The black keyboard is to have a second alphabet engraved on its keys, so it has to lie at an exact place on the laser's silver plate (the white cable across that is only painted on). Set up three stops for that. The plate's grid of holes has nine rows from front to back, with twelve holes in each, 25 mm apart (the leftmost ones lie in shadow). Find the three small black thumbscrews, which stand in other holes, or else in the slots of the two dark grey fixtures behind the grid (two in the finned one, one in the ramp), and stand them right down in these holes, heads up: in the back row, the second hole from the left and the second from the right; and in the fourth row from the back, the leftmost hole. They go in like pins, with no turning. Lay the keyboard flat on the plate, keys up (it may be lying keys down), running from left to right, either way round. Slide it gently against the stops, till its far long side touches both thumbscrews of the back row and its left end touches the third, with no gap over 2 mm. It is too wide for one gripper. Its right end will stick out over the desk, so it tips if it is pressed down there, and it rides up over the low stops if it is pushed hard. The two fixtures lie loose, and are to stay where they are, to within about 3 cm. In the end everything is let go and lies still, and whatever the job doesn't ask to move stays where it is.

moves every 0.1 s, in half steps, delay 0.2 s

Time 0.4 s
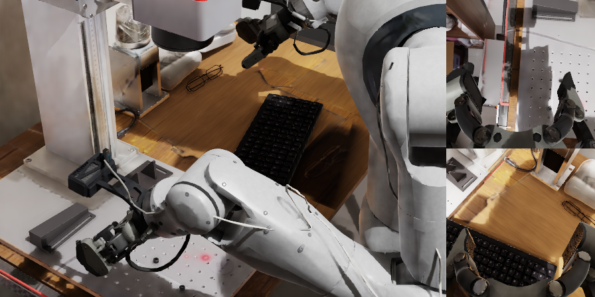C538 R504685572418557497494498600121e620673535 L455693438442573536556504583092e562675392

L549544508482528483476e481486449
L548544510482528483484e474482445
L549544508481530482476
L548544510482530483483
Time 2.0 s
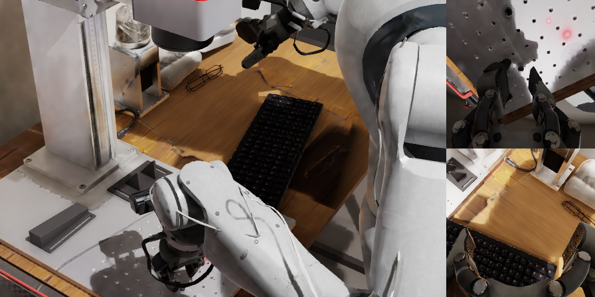C538 R504685572418557497494498600121e620673535 L480718443487595528589499545022e544664370

L504514498
L504514498e483480481
L503508499e483480481
L500502496
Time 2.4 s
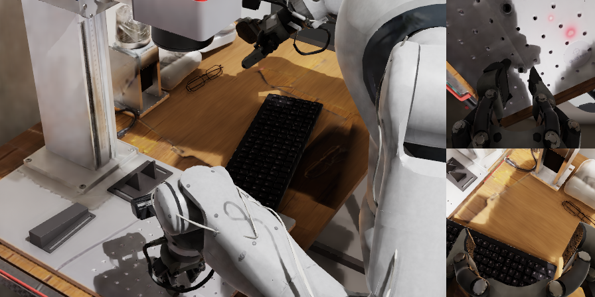C538 R504685572418557497494498600121e620673535 L481721444487595529589499545022e542662368

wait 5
L500506500
L500512500
L500514500
L502514501e490488489
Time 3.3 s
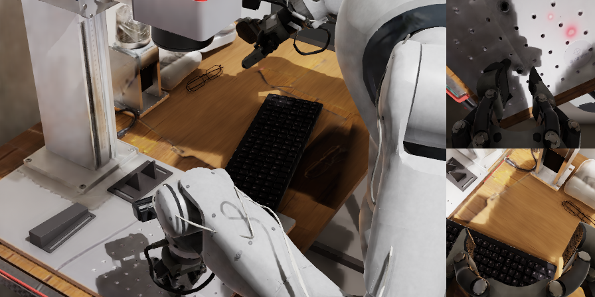C538 R504685572418557497494498600121e620673535 L480722443487595528590499544022e540660366

L502514501e487486487
L498512496
L498510499
L499510497
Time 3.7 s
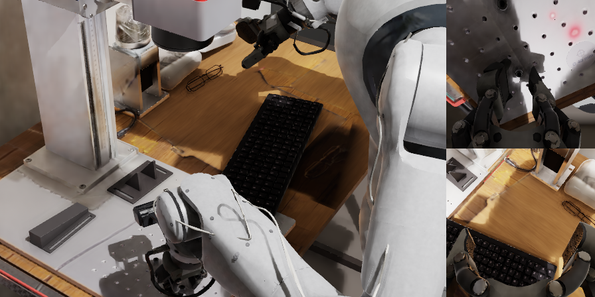C538 R504685572418557497494498600121e620673535 L481724444487595528590499544022e539659365

L500500500
L500500500500500500500
hold
hold
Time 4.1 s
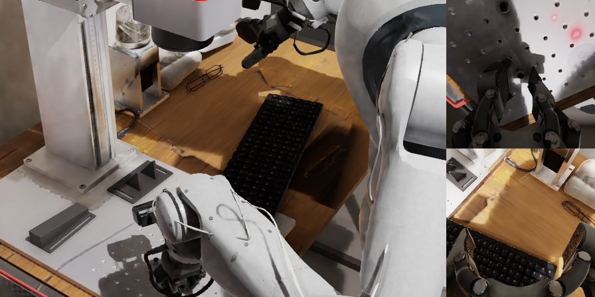C538 R504685572418557497494498600121e620673535 L480724444487595528590499544021e539659365

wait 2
L501498498
L503496495
L500496496500500500478
L498496499500500500478
